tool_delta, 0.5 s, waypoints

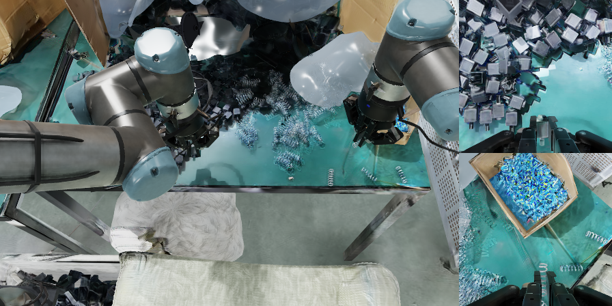R 235 632 381, 0 100 0, 58 0 -81, 10. L -131 664 386, 0 100 0, 100 0 -1, 16. Camera 716, -6 87 49, 100 7 0

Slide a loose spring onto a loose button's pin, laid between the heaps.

R500500500500500500490 L497503502500500505484
